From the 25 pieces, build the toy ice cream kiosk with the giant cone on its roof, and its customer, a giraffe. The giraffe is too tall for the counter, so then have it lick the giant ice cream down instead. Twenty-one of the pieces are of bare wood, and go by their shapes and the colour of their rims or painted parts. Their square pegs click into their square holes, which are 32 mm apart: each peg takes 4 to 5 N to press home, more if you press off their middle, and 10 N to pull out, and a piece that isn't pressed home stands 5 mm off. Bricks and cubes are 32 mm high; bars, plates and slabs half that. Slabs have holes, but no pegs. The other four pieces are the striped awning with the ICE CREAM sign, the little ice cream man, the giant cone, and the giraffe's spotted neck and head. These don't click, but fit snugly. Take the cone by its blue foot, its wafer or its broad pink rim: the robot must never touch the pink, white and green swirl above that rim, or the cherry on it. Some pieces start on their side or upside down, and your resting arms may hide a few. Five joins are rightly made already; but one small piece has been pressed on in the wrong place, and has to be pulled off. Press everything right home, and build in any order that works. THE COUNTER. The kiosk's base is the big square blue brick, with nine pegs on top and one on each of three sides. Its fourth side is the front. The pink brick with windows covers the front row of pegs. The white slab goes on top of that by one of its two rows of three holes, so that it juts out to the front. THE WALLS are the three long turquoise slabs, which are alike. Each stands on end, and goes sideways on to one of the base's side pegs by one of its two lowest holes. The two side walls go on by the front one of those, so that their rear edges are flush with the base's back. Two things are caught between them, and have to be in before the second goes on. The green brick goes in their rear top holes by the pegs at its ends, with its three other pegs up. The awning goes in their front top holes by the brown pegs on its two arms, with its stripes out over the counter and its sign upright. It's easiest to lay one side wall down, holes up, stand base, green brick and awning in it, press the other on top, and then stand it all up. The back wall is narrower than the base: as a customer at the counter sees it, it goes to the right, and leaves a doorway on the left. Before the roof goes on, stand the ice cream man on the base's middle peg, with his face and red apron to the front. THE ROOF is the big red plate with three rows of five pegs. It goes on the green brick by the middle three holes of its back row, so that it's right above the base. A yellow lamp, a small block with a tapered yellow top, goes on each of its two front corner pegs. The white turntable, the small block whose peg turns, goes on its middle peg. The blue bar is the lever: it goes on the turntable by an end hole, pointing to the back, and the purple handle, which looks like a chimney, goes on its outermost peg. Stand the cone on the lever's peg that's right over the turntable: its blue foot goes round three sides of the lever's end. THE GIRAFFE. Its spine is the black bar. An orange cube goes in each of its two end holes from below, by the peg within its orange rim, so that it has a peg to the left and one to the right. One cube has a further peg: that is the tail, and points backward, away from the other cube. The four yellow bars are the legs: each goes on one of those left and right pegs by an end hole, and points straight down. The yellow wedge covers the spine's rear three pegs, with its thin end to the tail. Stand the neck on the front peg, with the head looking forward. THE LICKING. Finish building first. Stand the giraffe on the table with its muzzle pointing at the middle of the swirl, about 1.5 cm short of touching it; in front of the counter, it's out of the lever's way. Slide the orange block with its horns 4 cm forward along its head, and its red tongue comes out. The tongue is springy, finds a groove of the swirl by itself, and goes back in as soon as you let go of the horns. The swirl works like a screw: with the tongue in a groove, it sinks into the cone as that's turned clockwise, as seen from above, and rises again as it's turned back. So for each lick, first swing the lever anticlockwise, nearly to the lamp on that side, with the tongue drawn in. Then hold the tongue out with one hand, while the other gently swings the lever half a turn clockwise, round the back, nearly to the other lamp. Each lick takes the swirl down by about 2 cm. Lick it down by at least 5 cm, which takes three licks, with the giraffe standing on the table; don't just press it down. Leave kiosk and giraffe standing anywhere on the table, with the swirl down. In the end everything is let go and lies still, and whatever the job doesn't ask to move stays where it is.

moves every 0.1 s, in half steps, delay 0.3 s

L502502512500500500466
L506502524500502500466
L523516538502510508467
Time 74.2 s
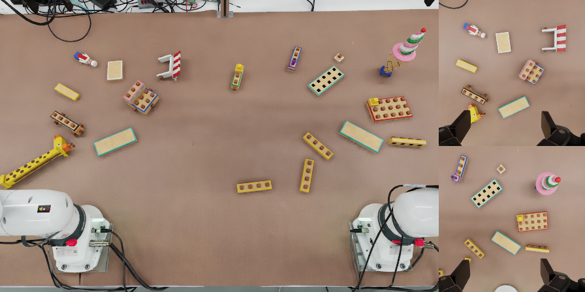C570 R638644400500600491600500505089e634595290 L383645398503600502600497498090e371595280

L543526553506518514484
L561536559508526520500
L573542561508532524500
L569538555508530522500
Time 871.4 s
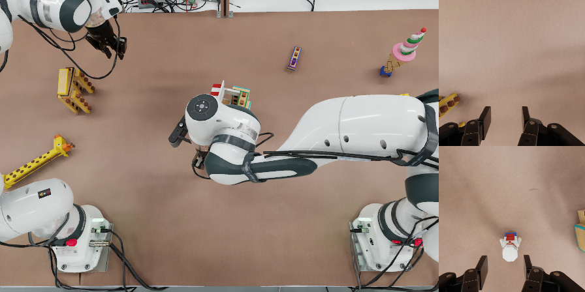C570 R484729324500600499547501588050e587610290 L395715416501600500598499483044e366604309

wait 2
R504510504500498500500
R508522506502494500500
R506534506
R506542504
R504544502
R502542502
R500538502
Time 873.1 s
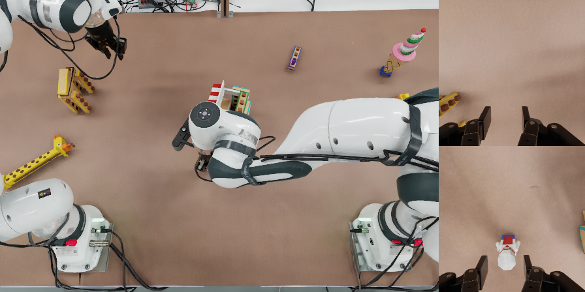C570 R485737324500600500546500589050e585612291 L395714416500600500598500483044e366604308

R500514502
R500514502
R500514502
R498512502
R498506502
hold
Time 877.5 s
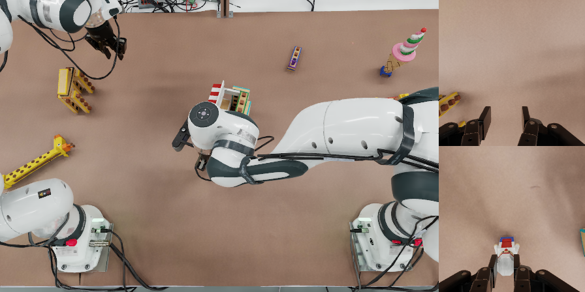C570 R485739325500600500545500589024e584613291 L395714416500600500599500483044e366604308

R500490498
R500478498
R500454502
R502432504
R508402508
R512380514
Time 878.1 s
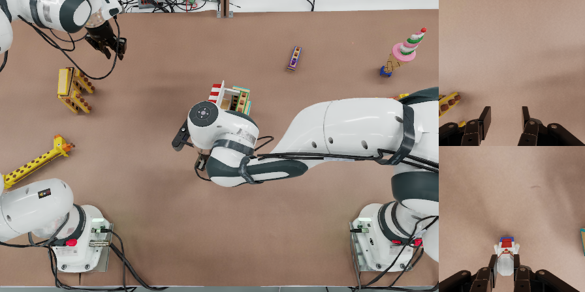C570 R484737325501600500545500589024e584613291 L395714416500600500599500483044e366604308

R518368520500498502490
R520364526
R522368530502494502490
R521372532502492502490
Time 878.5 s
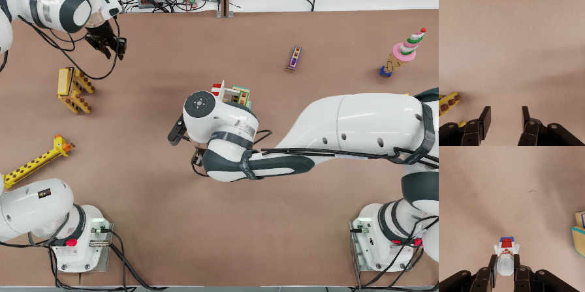C570 R484723326501600499545500589024e588610290 L395714416500600500599500483044e366604308

R519378534502492500490
R519380538500492500490
R519382544500492500490
R519384550502490500490
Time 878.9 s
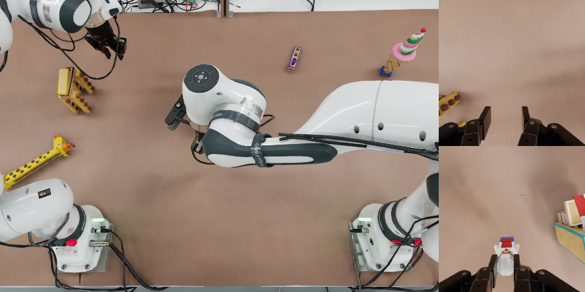C570 R486704330500600500544500590024e594606289 L395714416500600500599500483044e366604308

R521390560502490500490
R523396568502488502490
R525416578500488502490
R529434586500488500490
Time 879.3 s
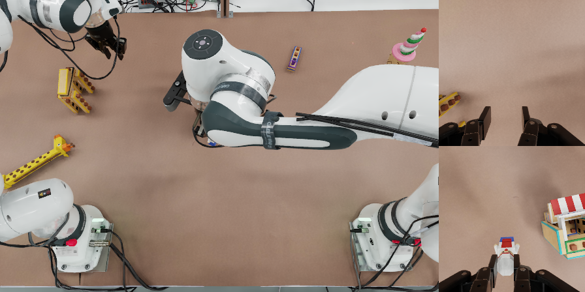C570 R488687336501600500542500591024e597604290 L395714416500600500599500483044e366604308

R523456574500490500490
R521484578500488500490
R517506582500488500490
R513518576500488500490
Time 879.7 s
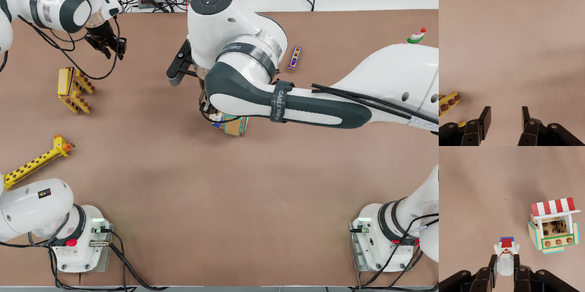C570 R492675348500600500538500593024e598604292 L395714416500600500599500483044e366604308

R515532578500488500490
R513542580502488500490
R509540572502490502490
R509550572502490502490
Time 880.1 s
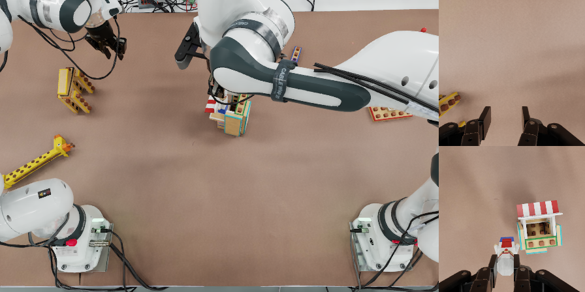C570 R496676358501600500533500594024e598605295 L395714416500600500599500483044e366604308

R509558572502490504490
R507554564502490504490
R509564558502492504490
R511574550502492502490
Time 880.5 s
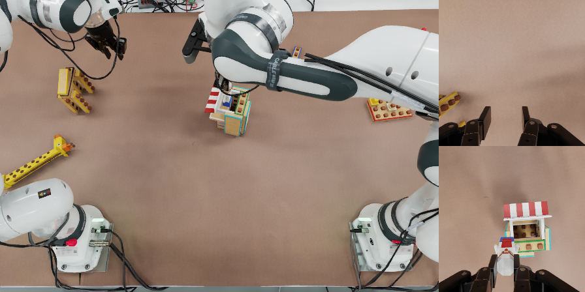C570 R499683367502600499529500596024e596607298 L395714416500600500599500483044e366604308

R511570540502492502490
R512578528502494502490
R512578520504496504490
R512570512504496504490
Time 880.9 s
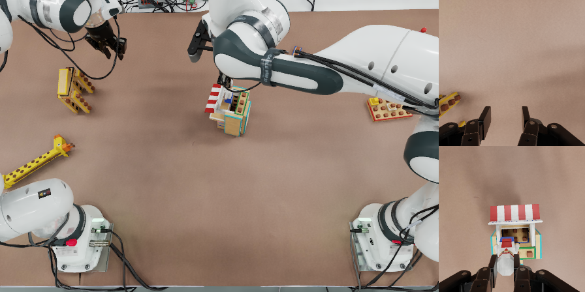C570 R500693375502600499527500596024e594610302 L395714416500600500599500483044e366604308

R514562508
R514552504e510498508
R512544506e510498508
R510536506
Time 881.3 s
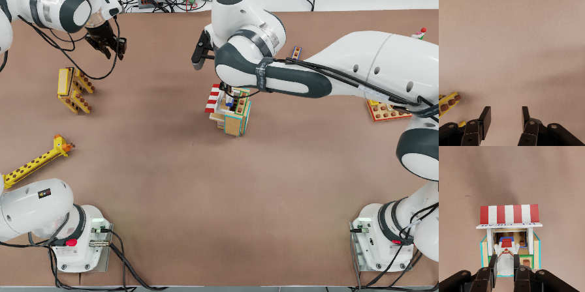C570 R501704376502600500527500596024e593611303 L395714416500600500599500483044e366604308

R510530510
R510526508504496500490
R508520508504494500490
R506518508504494502490
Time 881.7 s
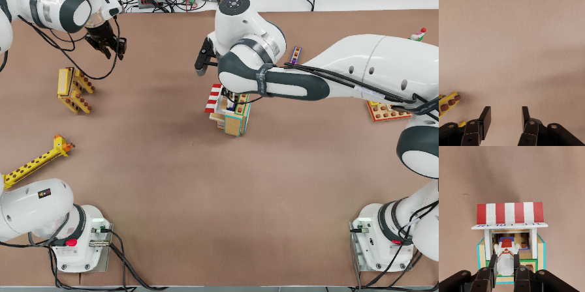C570 R502710376501600499527501596024e593611304 L395714416500600500599500483044e366604308

R506520510506494502490
R506518510506496502490
R506516510504496502490
R506514510504496500490
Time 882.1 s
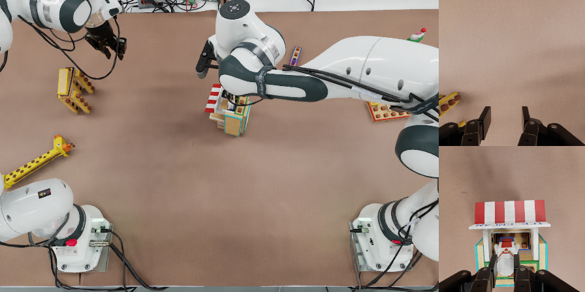C570 R502712376501600498527501596024e593612304 L395714416500600500599500483044e366604308

R506510510504496502490
R504508510504496502490
R504506510506496502490
R504504508504496502490
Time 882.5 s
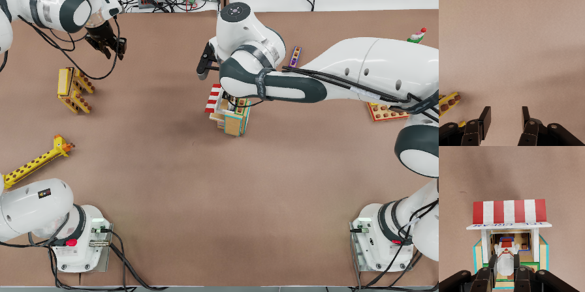C570 R503714376501600498527501596024e593612304 L395714416500600500599500483044e366604308

R504504508504496502490
R504504508504496502490
R504504508504496502490
R504504508504496502490
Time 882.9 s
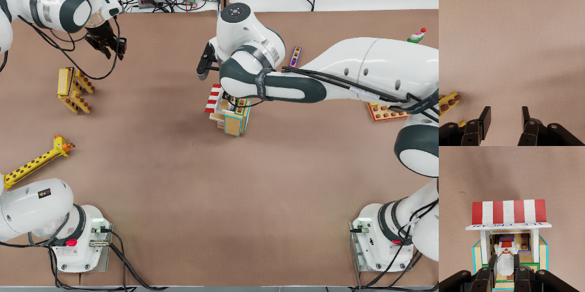C570 R503714376501600499527501596024e593612305 L395714416500600499599500483044e366604308

R504504508504496502490
R504504508504496502490
R506504506504496500490
R506502504
R506498502
R504496502
R506496504
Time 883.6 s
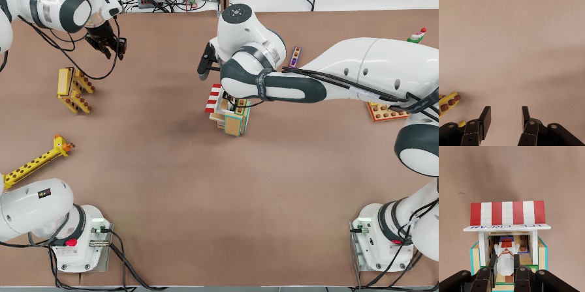C570 R503715376500600499526501597024e593612305 L395714416500600500599500483044e366604308

R508498504
R510500504
R508502504
R508504504
R506506502
R506508502
R506512504
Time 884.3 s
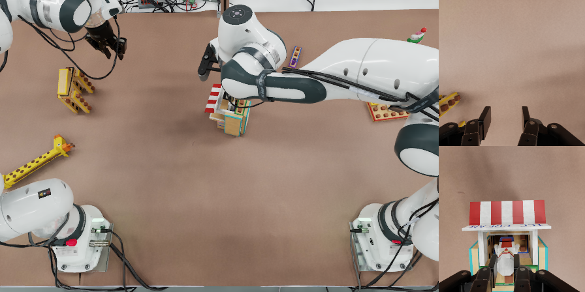C570 R503716376500600499526501597024e593612305 L395714416500600500599500483044e366604308

R504514504
R504516504
R502518506
R502520506
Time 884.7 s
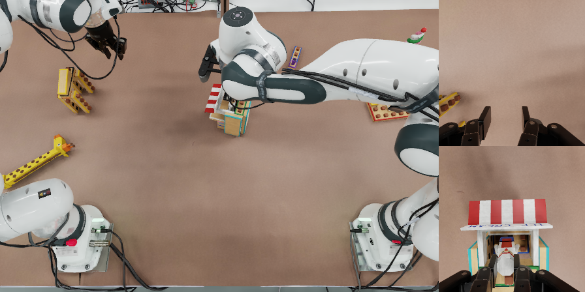C570 R503718376500600499526501597024e593612305 L395714416500600500599500483044e366604308

R502522506
R502522506
R502522506
R502514506
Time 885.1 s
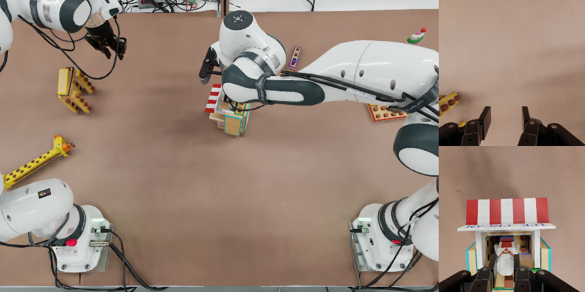C570 R504720376500600499526501597024e592612305 L395714416500600500599500483044e366604308

R502514506
R502512506
R502514504
R502514504
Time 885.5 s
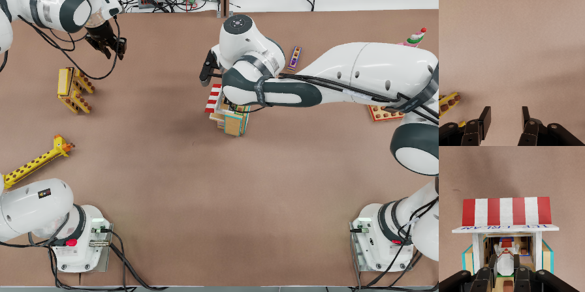C570 R504723376500600499526501597024e592613306 L395714416500600500599500483044e366604308

R502514504
R502512506
R502508506
R502504506
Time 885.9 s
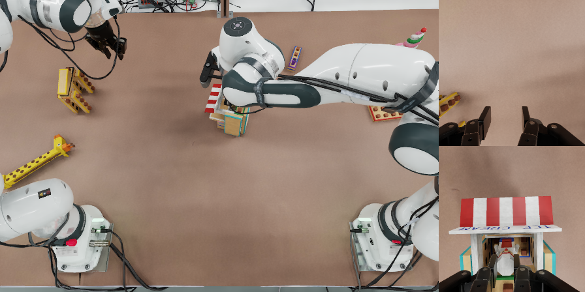C570 R504725376500600499526501597024e591613306 L395714416500600500599500483044e366604308

R502502506
R502500506
R502500504
hold
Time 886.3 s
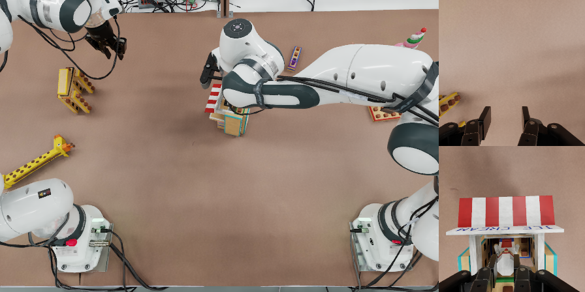C570 R504726376500600500526501597024e591614306 L395714416500600500599500483044e366604308

hold
hold
R498504502502500500490
R498508502
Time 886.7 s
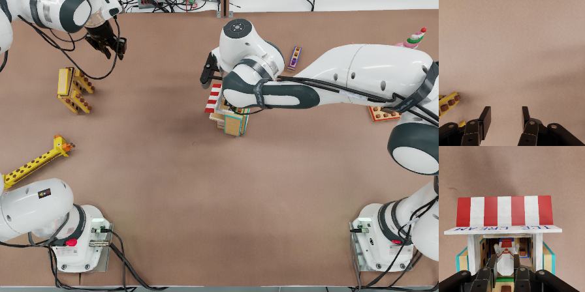C570 R504726377500600500525500597024e591614306 L395714416500600500599500483044e366604308

R498508502
R498508500
R500506500
R500506500
R500504500
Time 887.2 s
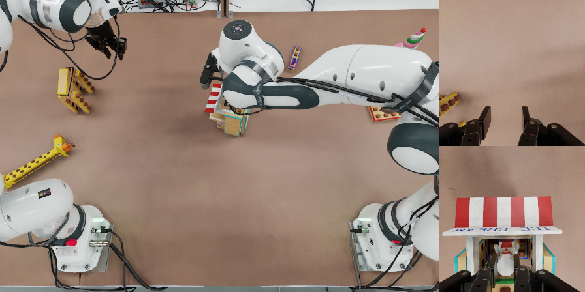C570 R504726377500600501525499597024e591614306 L395714416500600500599500483044e366604308

hold
R500504500
hold
hold
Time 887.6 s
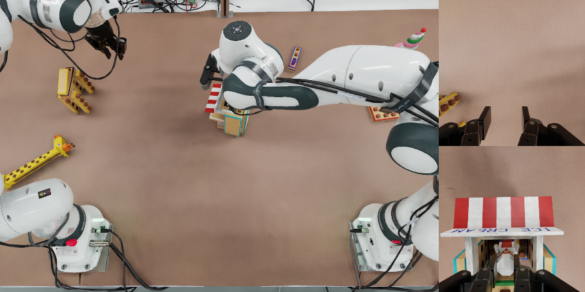C570 R504727377500600501525499597024e590614306 L395714416500600500599500483044e366604308

hold
R500502500
hold
R500502500
hold
R500502500
hold
hold
R500502500
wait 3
R500502500
hold
R500502500
R500504500
R498506500
R498508500
R500510500
R498514500
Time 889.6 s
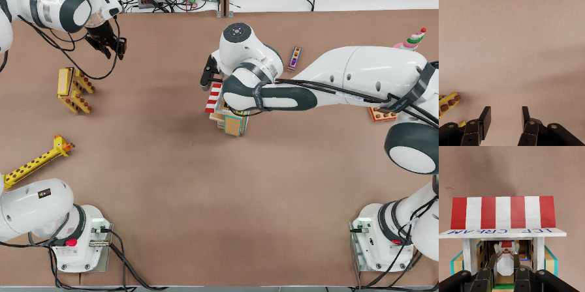C570 R504729377500600501525499597024e590614307 L395714416500600500599500483044e366604308

R498516500
R498520500
R498524500
R498524500
R498524500
R498524500
R498524500
R498524500
R498524500
R498524500
R498522500
R498514500
R498506498
R498506498
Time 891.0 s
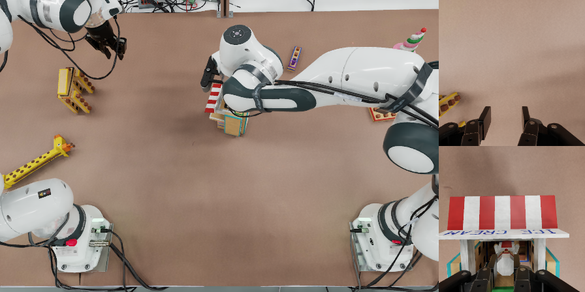C570 R504731377500600501525499597024e590615307 L395714416500600500599500483044e366604308

R498510498
R498516498
R498520498
R498524498
R498524498
R498524498
R498524498
R500524498
R500524498
R500524498
R500524498
R500524498
R500508500
R500494500500500500490
R500494500500500500514
R500494500500500500510
R500494500500500500510
R500494500
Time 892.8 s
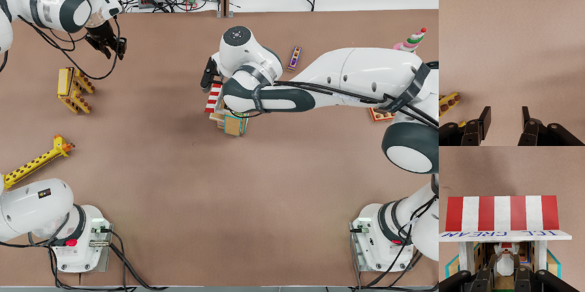C570 R504731377500600501525499597024e589615307 L395714416500600500599500483044e366604308

R500494500
R500494500
R500494500
R500494500
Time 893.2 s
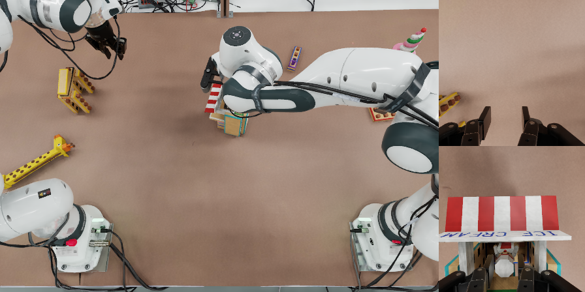C570 R504731377500600501525499597034e589615307 L395714416500600500599500483044e366604308

R500494500
R502494500
R502494498
R502496498
R502492498
R504488498
R504480498
R504472496
R506458496
R508444494
R516426494498500498540
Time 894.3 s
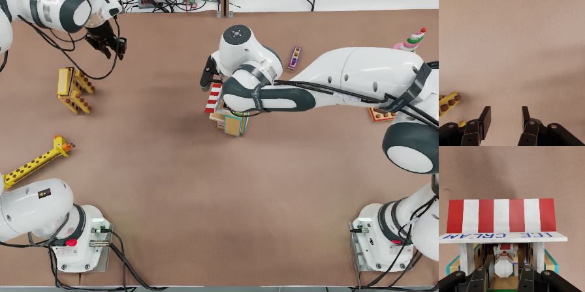C570 R503729378499600502525498597034e590615307 L395714416500600500599500483044e366604308

R524414494498500498540
R540392495498504498540
R554374499498510498538
R568364503498514498524
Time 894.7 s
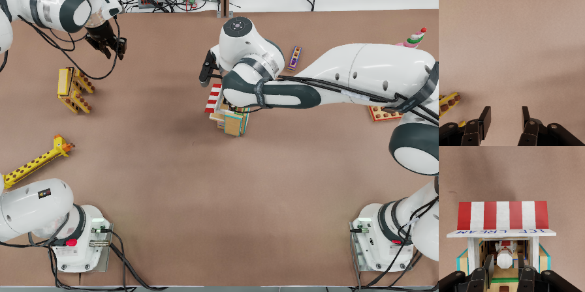C570 R503720377499600502525498597047e593612305 L395714416500600500599500483044e366604308

R576360505498516498511
R580366511498520498500
R580372519498522498500
R577380535498524498500
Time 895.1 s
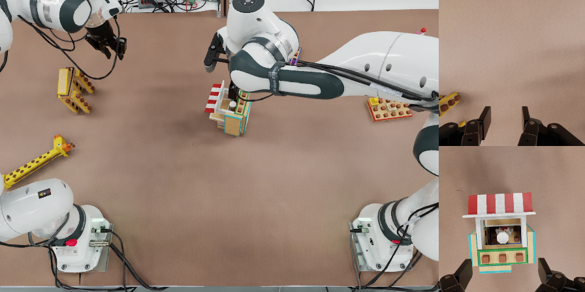C570 R510701379499600502530499596085e600606301 L395714416500600500599500483044e366604308

R573386547498524498500
R575396559498526498500
R577402567498528498500
R585412569498528498500
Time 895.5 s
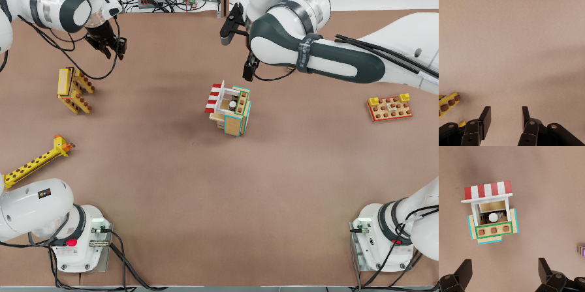C570 R522681383499600502540499591085e608602298 L395714416500600500599500483044e366604308

R591418569498528500500
R585434561498526500500
R579448551496522500500
R571460541496520500500
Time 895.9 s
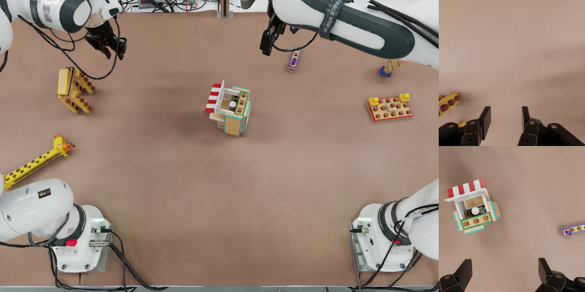C570 R536666395500600503553498585085e611601299 L395714416500600500599500483044e366604308

R544476523496514500500
R542480523496514502500
R550484525496514502500
R564482531494516502500
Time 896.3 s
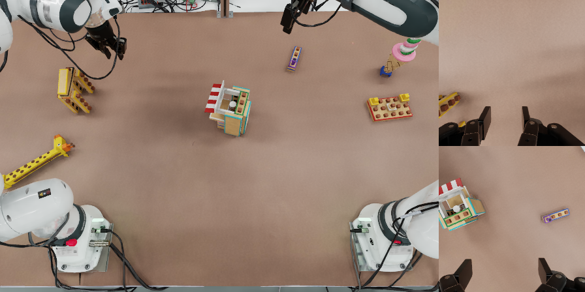C570 R549659403501600503562497578085e613601301 L395714416500600500599500483044e366604308

R548486523494512502500
R552488523494512504500
R552492525496512504500
R564494529496514504500
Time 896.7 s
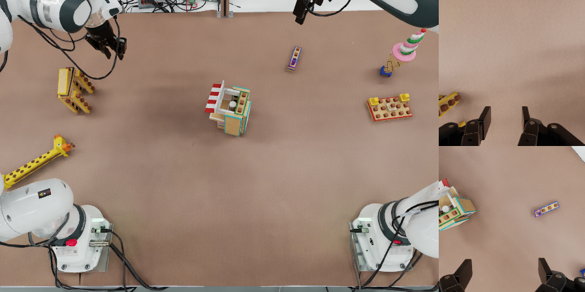C570 R559656408502600503568497573085e615601302 L395714416500600500599500483044e366604308

R546496521494510504500
R550498519494510504500
R554502519494510506500
R564504523494512506500
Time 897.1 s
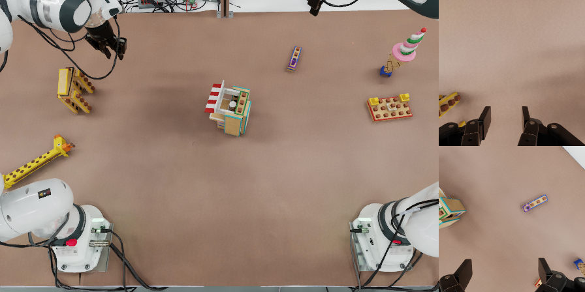C570 R569655413502600503573496568085e617601303 L395714416500600500599500483044e366604308

R546506517494508506500
R550510517494508506500
R552516517496506506500
R564522521496508506500
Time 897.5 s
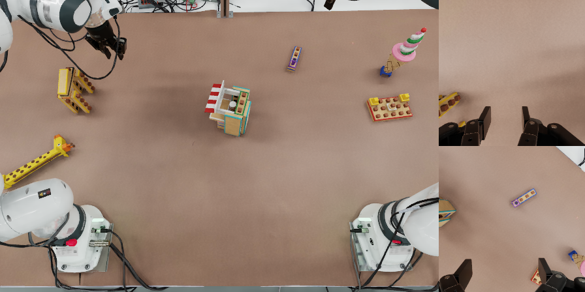C570 R580654418503600503578496562085e619601304 L395714416500600500599500483044e366604308

R546522515496504508500
R550526517496504508500
R552528519498504508500
R564532523498506508500
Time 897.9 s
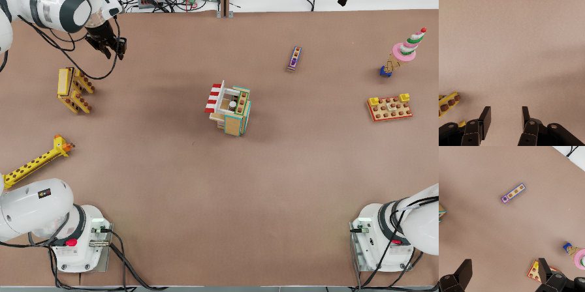C570 R591655420504600502582496557085e620601305 L395714416500600500599500483044e366604308

R544528519498504508500
R548532517498504508500
R550536517498504508500
R562540521500506508500
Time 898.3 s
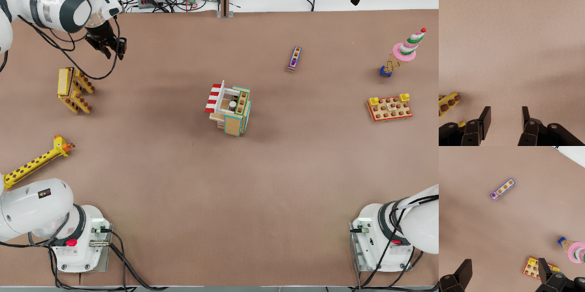C570 R601658423504600501585496552085e622601305 L395714416500600500599500483044e366604308

R544534517500502508500
R546538515500502508500
R550542511500504508500
R560548511500506508500
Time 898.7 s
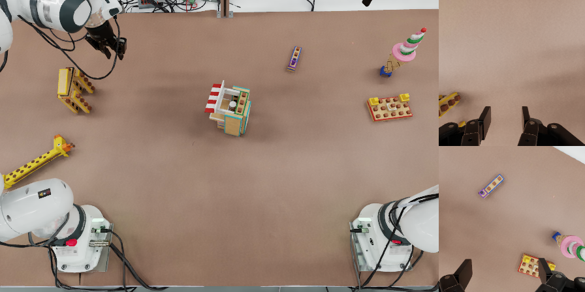C570 R612662425504600501588496547085e624601306 L395714416500600500599500483044e366604308

R544540509500502510500
R546542505500502510500
R548546505500504508500
R558552503500506508500
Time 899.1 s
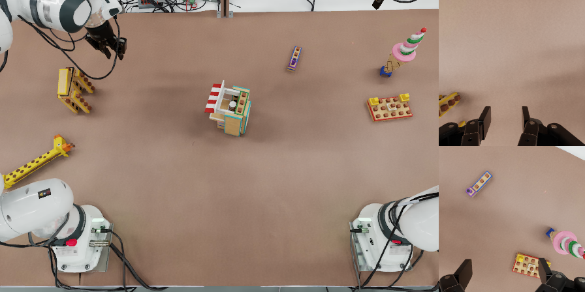C570 R622667427504600501590496543085e626601306 L395714416500600500599500483044e366604308

R540542503500502508500
R542546499500502508500
R546550499500504508500
R554558497502506508500
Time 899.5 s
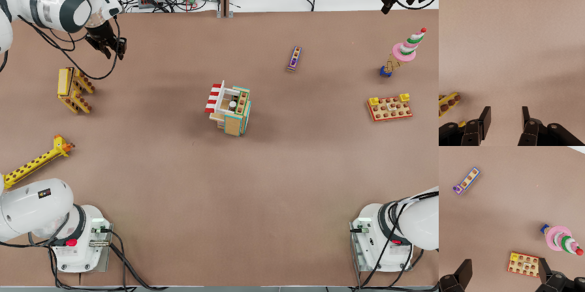C570 R632673427504600500592497538085e628601306 L395714416500600500599500483044e366604308

R540548497502502508500
R540552493502502508500
R540556487502504510500
R546562483502504510500
